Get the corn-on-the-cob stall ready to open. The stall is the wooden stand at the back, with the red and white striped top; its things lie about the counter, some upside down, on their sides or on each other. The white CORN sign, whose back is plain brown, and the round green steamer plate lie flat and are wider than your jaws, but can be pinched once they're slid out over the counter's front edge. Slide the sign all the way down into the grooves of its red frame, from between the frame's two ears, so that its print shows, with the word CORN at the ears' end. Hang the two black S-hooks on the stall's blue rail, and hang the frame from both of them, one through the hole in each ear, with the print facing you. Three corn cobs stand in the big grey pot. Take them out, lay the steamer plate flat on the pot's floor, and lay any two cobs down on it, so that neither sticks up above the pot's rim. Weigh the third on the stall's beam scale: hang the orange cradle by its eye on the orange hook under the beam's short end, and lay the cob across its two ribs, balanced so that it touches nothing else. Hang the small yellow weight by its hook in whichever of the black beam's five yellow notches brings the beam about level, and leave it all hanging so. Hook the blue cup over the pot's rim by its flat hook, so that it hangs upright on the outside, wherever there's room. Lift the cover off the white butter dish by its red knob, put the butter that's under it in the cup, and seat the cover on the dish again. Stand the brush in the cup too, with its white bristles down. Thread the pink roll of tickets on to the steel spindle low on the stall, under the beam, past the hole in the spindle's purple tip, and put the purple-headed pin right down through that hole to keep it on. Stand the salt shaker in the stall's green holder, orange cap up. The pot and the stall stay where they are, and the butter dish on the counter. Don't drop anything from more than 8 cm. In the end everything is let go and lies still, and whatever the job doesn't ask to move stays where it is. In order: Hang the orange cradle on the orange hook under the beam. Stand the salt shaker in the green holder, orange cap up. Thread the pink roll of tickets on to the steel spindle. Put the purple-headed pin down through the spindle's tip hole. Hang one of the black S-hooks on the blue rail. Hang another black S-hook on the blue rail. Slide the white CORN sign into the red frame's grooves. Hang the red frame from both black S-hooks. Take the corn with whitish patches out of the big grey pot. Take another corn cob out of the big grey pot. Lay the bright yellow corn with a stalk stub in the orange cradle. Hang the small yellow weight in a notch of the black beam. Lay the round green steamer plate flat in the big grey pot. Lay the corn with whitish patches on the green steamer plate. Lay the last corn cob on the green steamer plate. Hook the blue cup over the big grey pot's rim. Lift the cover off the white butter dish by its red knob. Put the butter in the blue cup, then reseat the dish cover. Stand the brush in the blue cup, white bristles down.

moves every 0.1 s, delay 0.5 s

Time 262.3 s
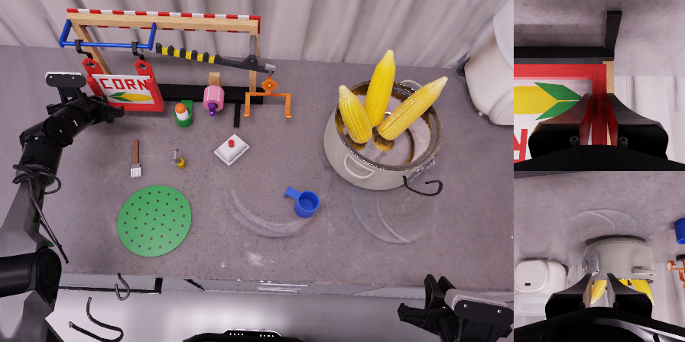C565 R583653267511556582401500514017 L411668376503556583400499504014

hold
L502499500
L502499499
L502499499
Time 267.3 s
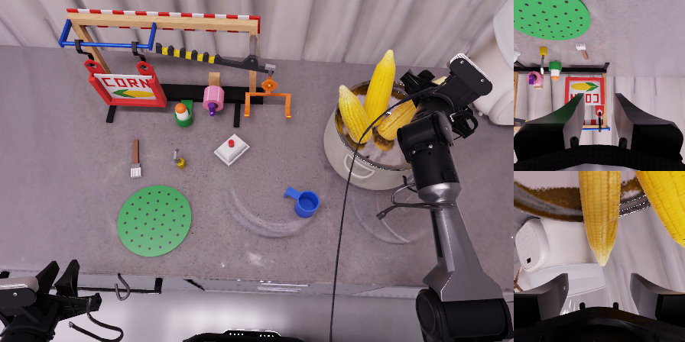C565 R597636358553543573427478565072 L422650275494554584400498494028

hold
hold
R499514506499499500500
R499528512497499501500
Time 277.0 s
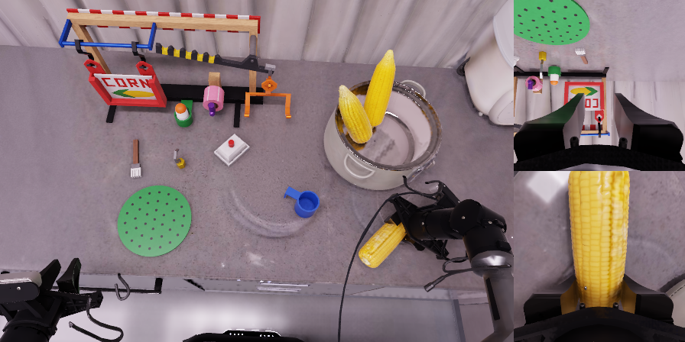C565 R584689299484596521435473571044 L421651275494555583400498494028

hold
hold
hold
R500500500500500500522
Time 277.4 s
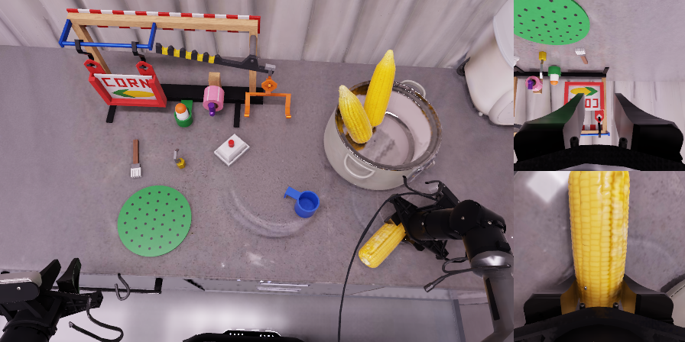C565 R584689299484596521435473571044 L421651275494555583400498494028

R500500500500500500522
R500500500500500500518
hold
hold
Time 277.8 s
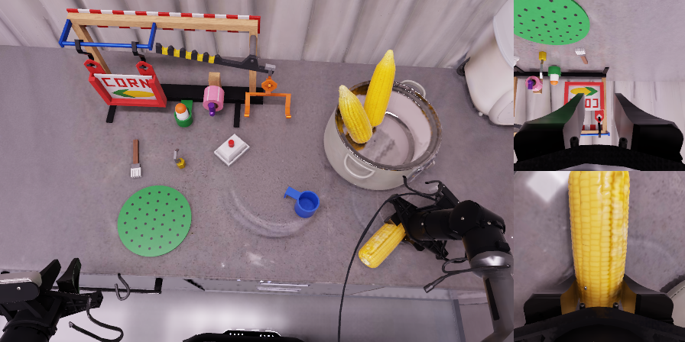C565 R584689299484596522435473571044 L421651275494555583400498494028

hold
hold
hold
hold
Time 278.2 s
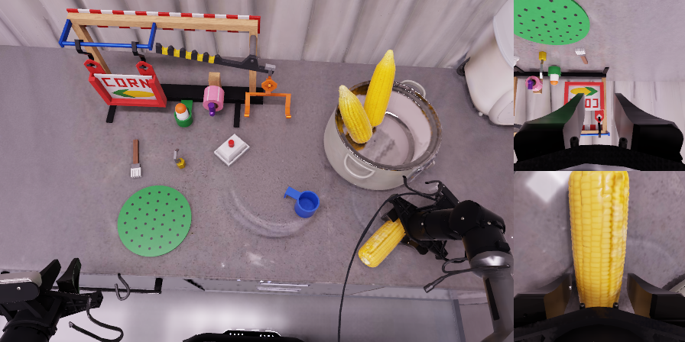C565 R584689299484596522435473571065 L421651275494555583400498494028

R501492499
R501484498499500499500
R501476498
R501473496
R500472497500498500500
R499471499502496500500
R497466505508490500500
R495462510514484499500
R492455516522477498500
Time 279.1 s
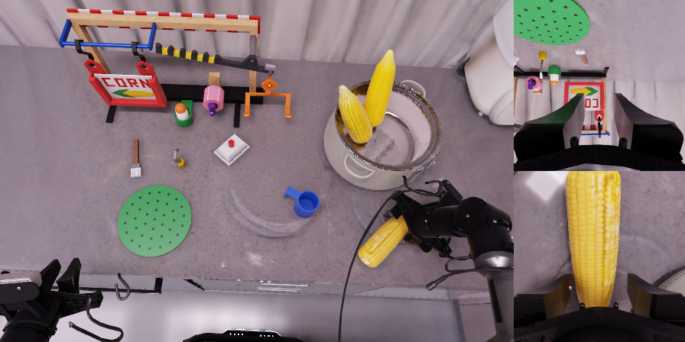C565 R584684300484596522435473571065 L421651275494555583400498494028

R490448520527473497500
R488444524530471494500
R486441528533471493500
R483445534533470492500
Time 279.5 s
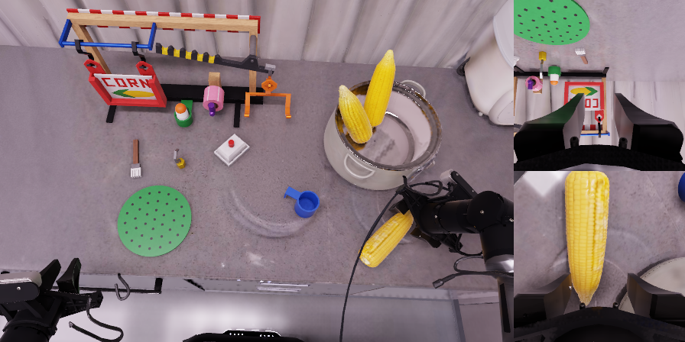C565 R584673301483594528429468563065 L421651275494555583400498494028

R480449540533470492500
R475458550533470492500
R469468559533469493500
R464475565534470494500
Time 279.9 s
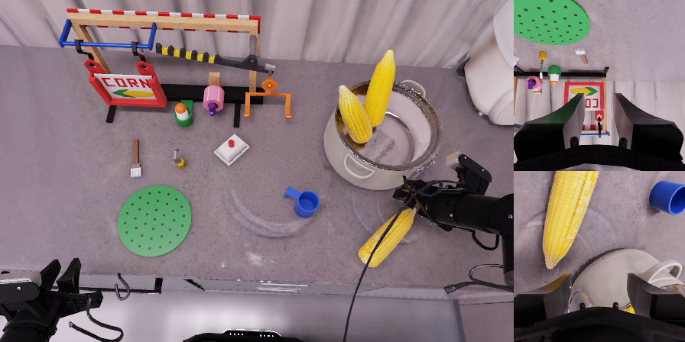C565 R581660307476586545414460531065 L421651275494555583400498494028

R460476567535470494500
R459475565537473494500
R459474562538476495500
R462474554536480496500
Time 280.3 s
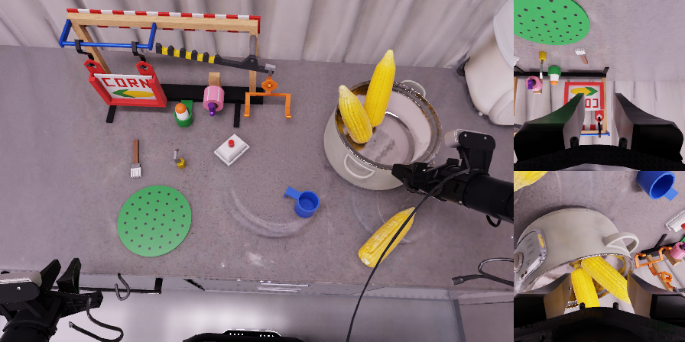C565 R575645323463569563407469479065 L421651275494555583400498494028

R465474547534484497500
R471474535529488498500
R475474526524491499500
R483473513516495502500
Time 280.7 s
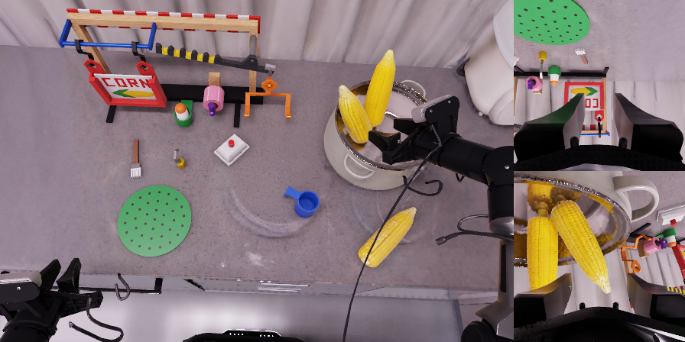C565 R566644343448553567418489445065 L421651275494555583400498494028

R489472504510498504500
R493472498507499505500
R494472497506500505500
R494473496505500506500
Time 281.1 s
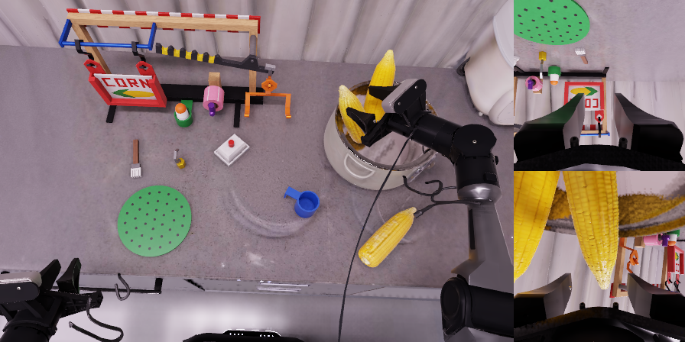C565 R557644359438536570431516430065 L421651275494555583400498494028

R494473496504500506500
R495477496503499505500
R496483496503499503500
R497490497
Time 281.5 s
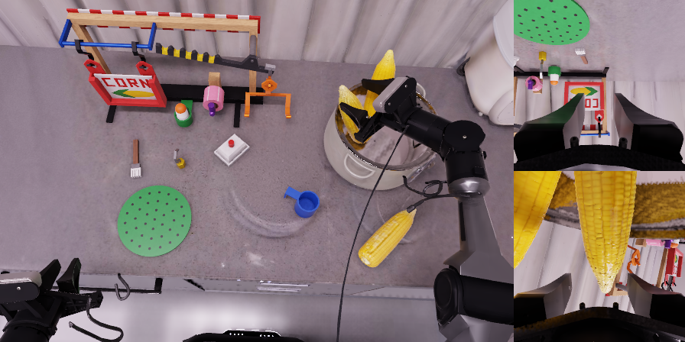C565 R554645362437533570434523429065 L421651275494555583400498494028

R498496498
hold
R499502499
hold
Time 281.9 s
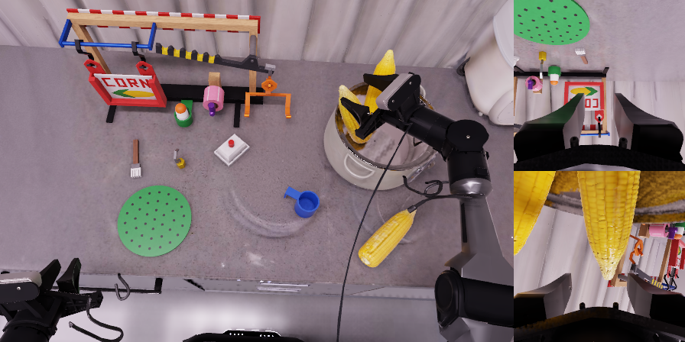C565 R554640362436528571432523430065 L421651275494555583400498494028

hold
hold
R500513502498500499500
R500523504
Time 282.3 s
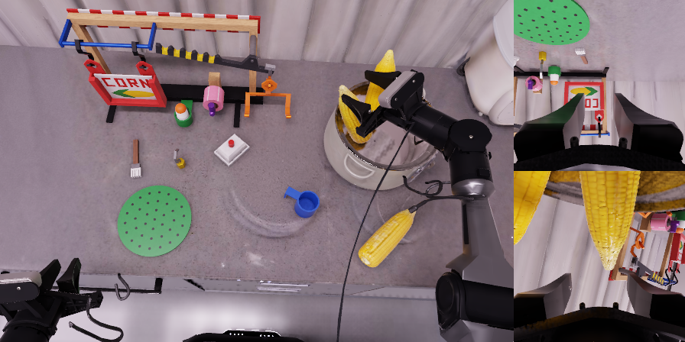C565 R554637362436526572432523431065 L421651275494555583400498494028

R500528506
R500529507497501499500
R500525507
R501520506
R501517504
R501515504
R500515504
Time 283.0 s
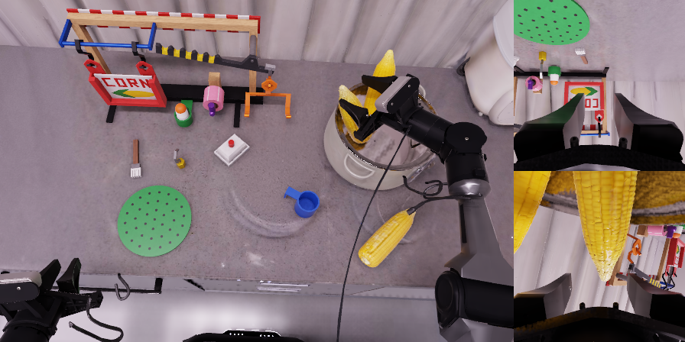C565 R553643363435528571433523429065 L421651275494555583400498494028

R500513503
R499513502
R499513502
R499511502
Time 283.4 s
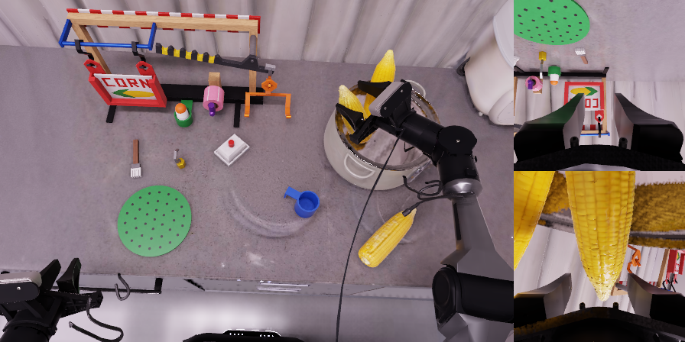C565 R553647364436528571432523430065 L421651275494555583400498494028

R500509501
R500507500
R500505500
R500505500
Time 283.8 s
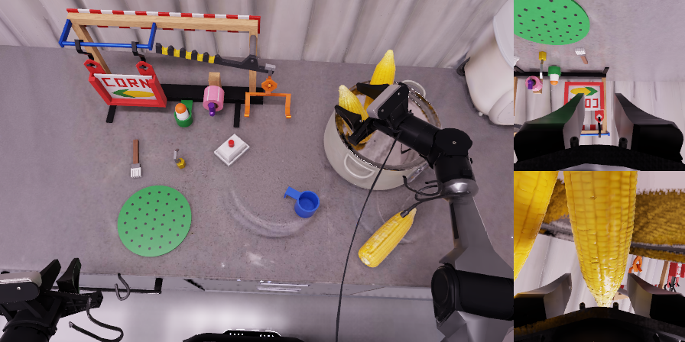C565 R553650364436528572432523431065 L421651275494555583400498494028

R500505500
R500504500
R499504500
R499502500499500500460
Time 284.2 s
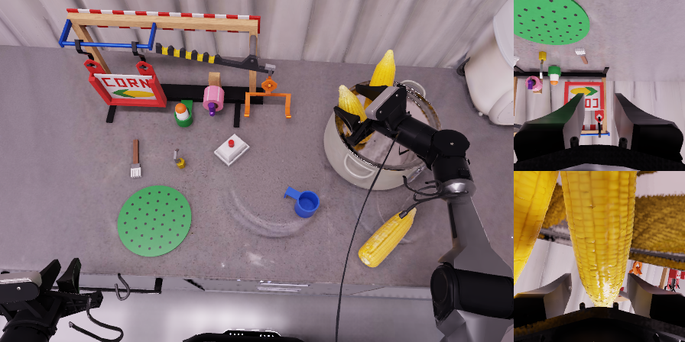C565 R553651364437528572432523431065 L421651275494555583400498494028

R500501500499500500460
R500500500500500500460
R500500500500500500460
R500500500500500500460
R500500500500500500460
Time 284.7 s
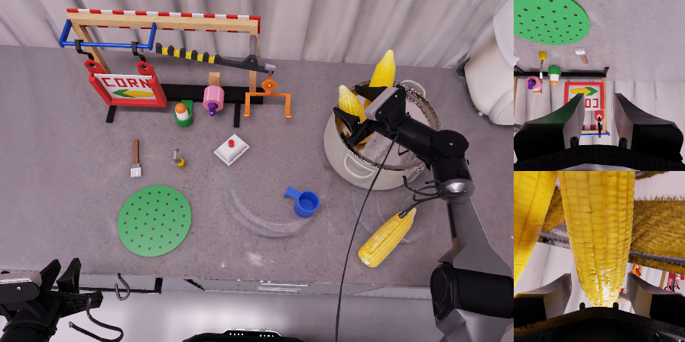C565 R553652364436529572432522430058 L421651275494555583400498494028

hold
hold
hold
hold
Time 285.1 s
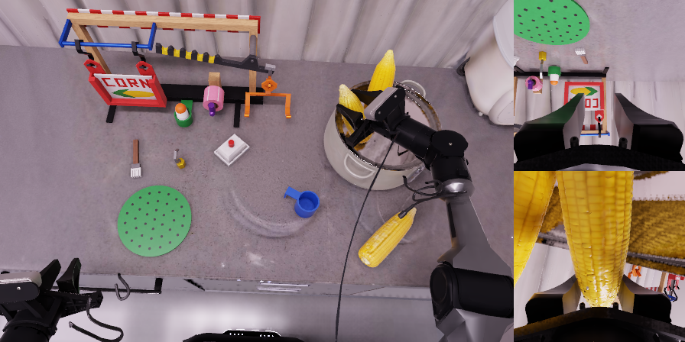C565 R553653364436529572432522430042 L421651275494555583400498494028

R500495500
R500490500
R501484501501501500490
R500478500
R500471500503501500490
R501465500504501500490
R499461498504501501490
R497459495504500501490
R494458491503500501490
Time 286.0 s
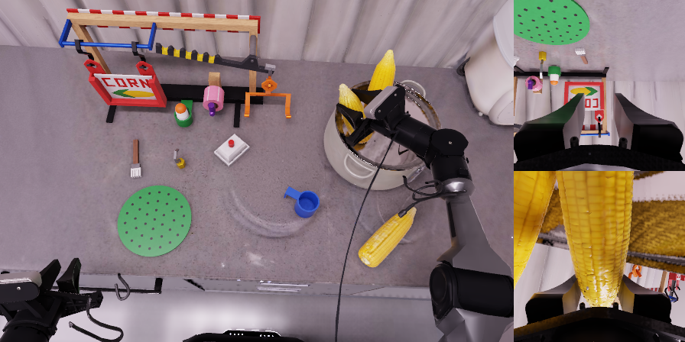C565 R553652365437530571431521430042 L421651275494555583400498494028

R493456488503499502490
R490453484503499503490
R488451481502499503490
R487450479502500503490
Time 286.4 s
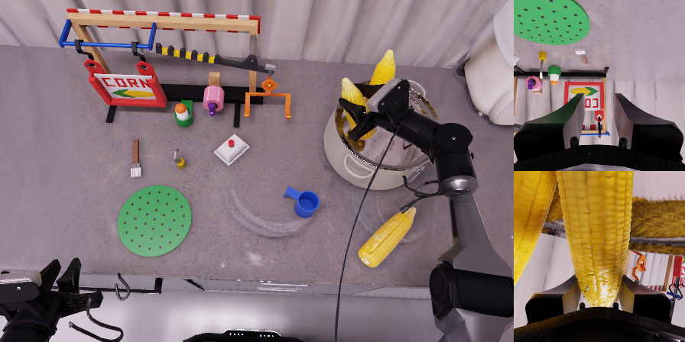C565 R554648365438531572430520431042 L421651275494555583400498494028

R487449478501500503490
R488448476501501504490
R489449474500501504490
R484455472496502505490
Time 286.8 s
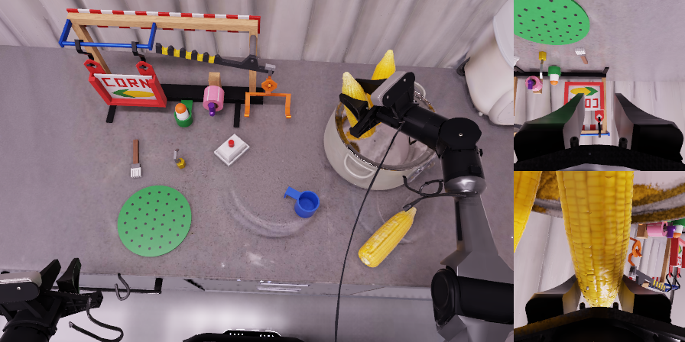C565 R551641362436531570431516430042 L421651275494555583400498494028

R479461470492503505490
R468487473483504505490
R460511477477504504490
R458531483474505502490
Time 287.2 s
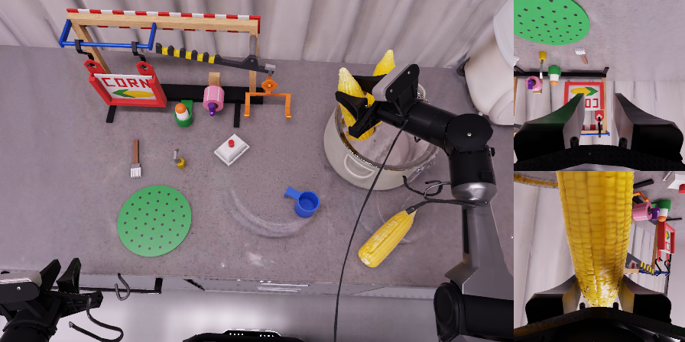C565 R546630355433532567432511427042 L421651275494555583400498494028

R461542488474507500490
R464549489474509498490
R466553489475509496490
R468553486476510494490
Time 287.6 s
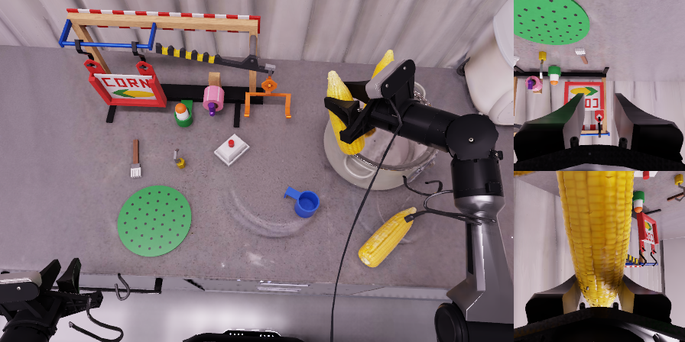C565 R536625345431540561432496427042 L421651275494555583400498494028

R469552484477511493490
R471551480479513491490
R472552478480514489490
R476550475482514487490
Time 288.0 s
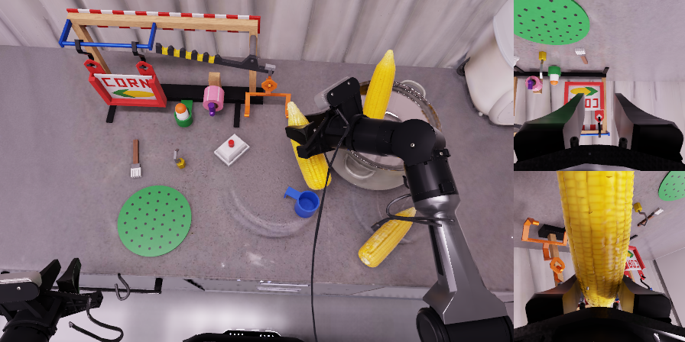C565 R520640336433559546430472434042 L421651275494555583400498494028

R480548474484513485490
R487541476488512485490
R492536478490510485490
R498526485494508488490
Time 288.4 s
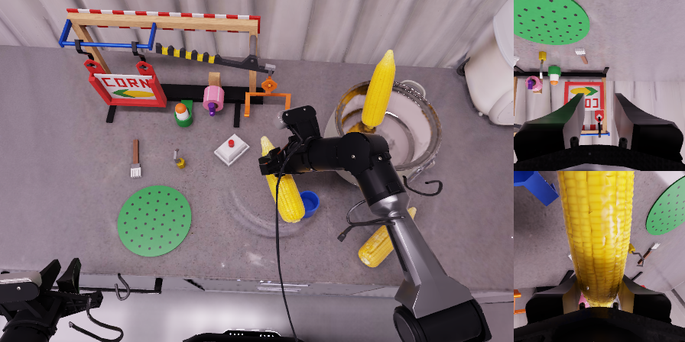C565 R509660326443577530422461452042 L421651275494555583400498494028

R501520490497507490490
R504510499501505493490
R505504505503503495490
R506500509504501496490
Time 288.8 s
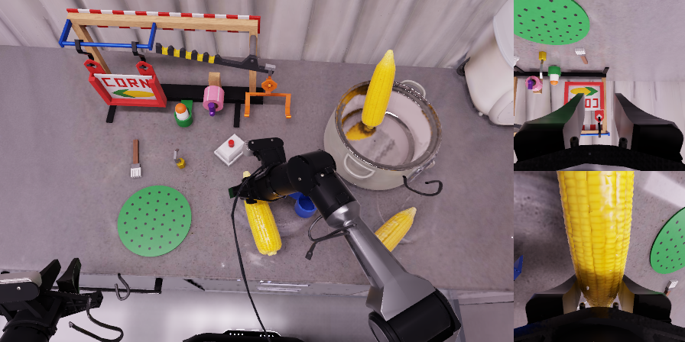C565 R499677312461591514410465472042 L421651275494555583400498494028

R507499510505500497490
R506498510505500497490
R505498511506500498490
R504497509505500499490
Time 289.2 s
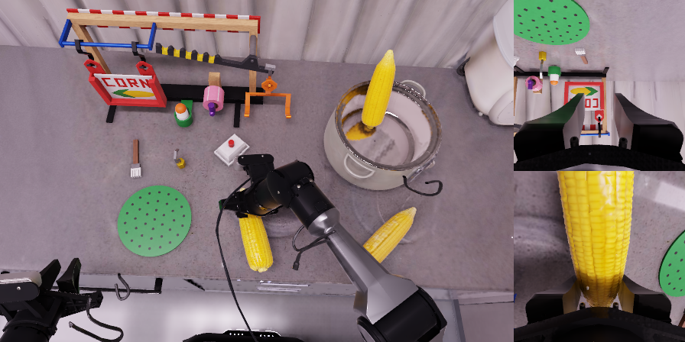C565 R498682307467594510407470479042 L421651275494555583400498494028

R502497507504500500490
R501497505
R501498503
R501498502
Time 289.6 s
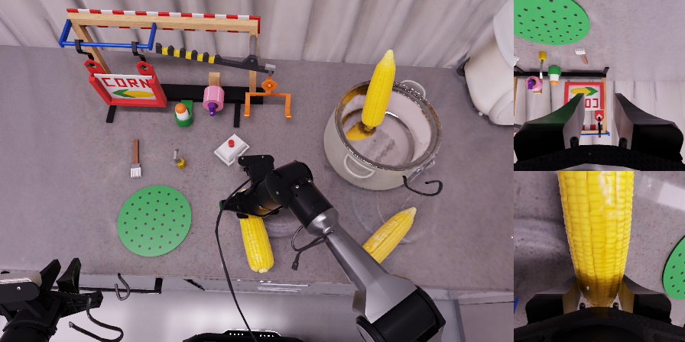C565 R499683308470595510406472479042 L421651275494555583400498494028

R501498501
hold
hold
hold
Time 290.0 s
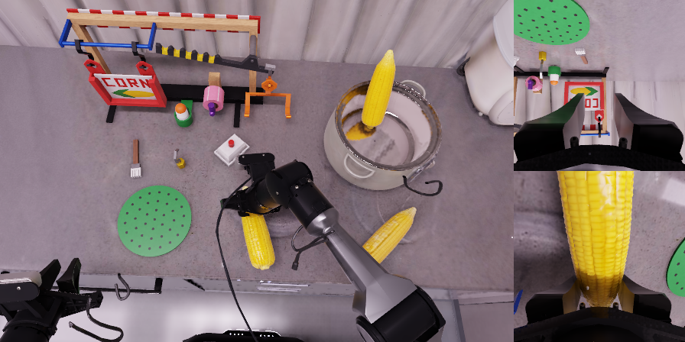C565 R499683309470595512406473478042 L421651275494555583400498494028

hold
hold
hold
hold
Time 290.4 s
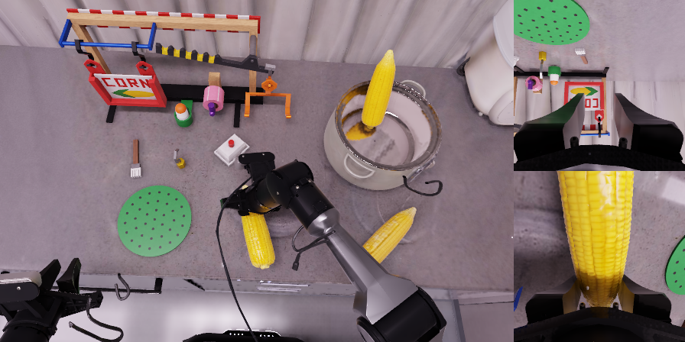C565 R499682309470594513406473478042 L421651275494555583400498494028

R500506501500501500490
R500511501499502499490
R500513501
R499510501
R499511500
R499513500
R499514500498502499490
R499514500
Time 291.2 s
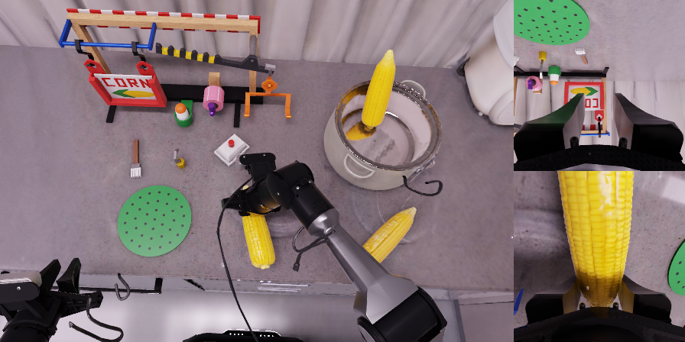C565 R500683310470594514406473478042 L421651275494555583400498494028

R499514500
R499511500
R499508499
R499506499
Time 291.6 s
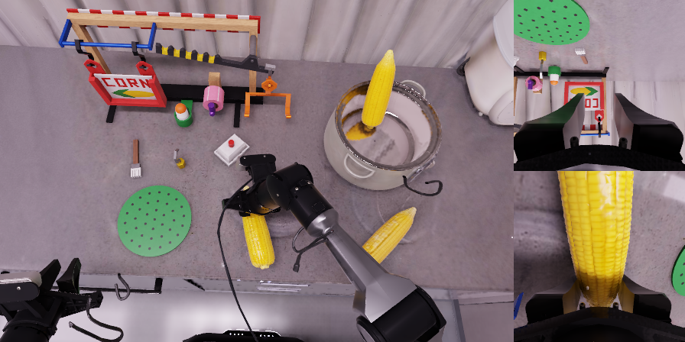C565 R500686310470594514406473479042 L421651275494555583400498494028

R499505499
R499504499
R499504499
R499504499
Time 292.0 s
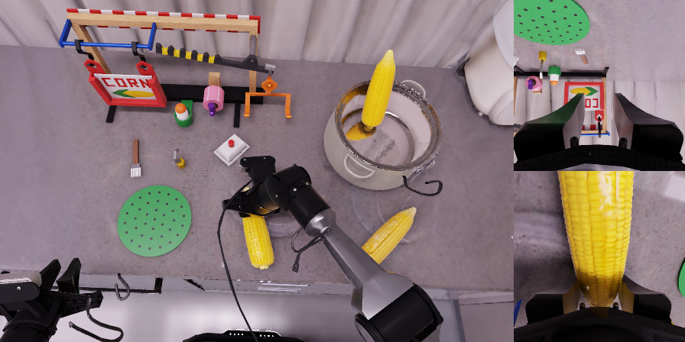C565 R500688310471595514406474480042 L421651275494555583400498494028

R499503499
R499503499
R499502499
R499502499
R499502499
hold
hold
R499501500500501500522
R500501500500501500522
R500500500500500500518
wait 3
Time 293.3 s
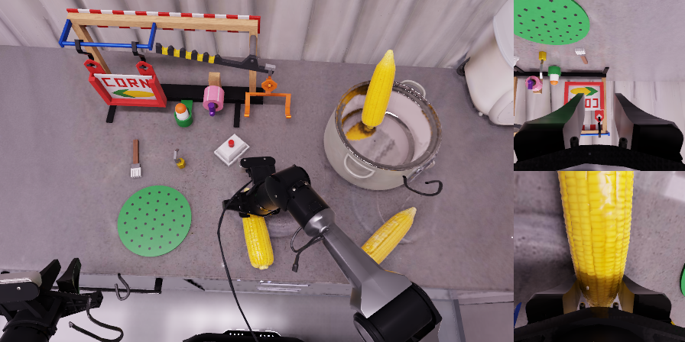C565 R500689310471595513405474481043 L421651275494555583400498494028

hold
hold
hold
R501491499
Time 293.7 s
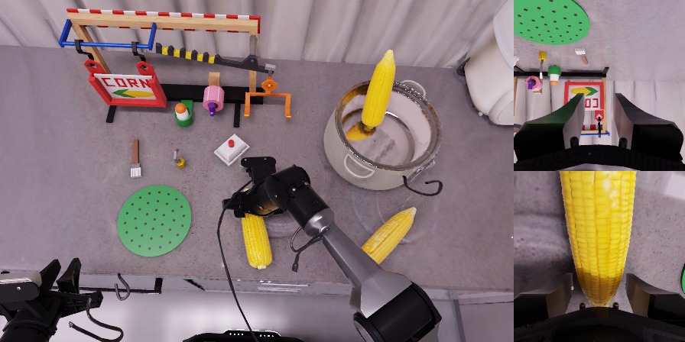C565 R500689310471595513405474482062 L421651275494555583400498494028

R502482499
R503473498501500501500
R504467497
R507467500503500503500
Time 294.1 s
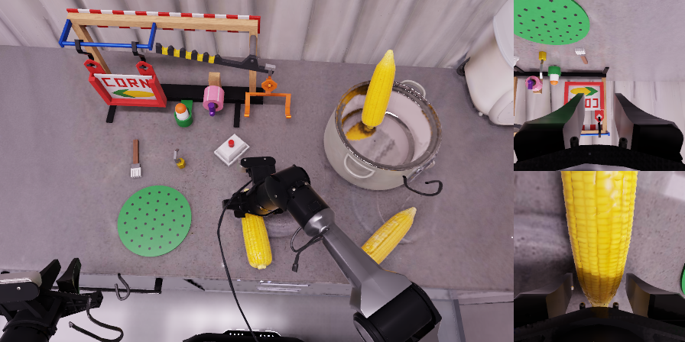C565 R500689310471595513405474481062 L421651275494555583400498494028

R510469503504500504500
R521468513508497508505
R530466520512495511505
R539462527518494513507
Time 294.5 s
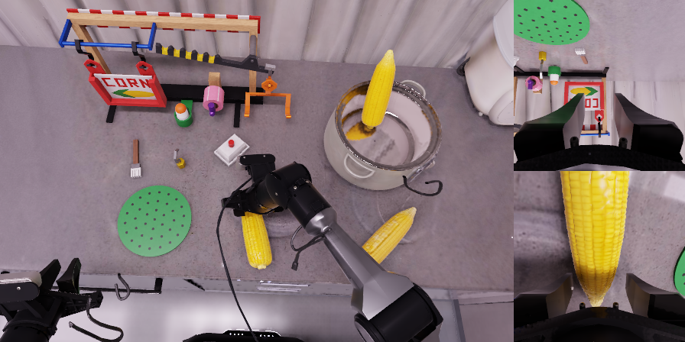C565 R500684310470595513406473480062 L421651275494555583400498494028

R542459531522495514505
R546458531525496512506
R549457530527498511500
R553458528529501508500
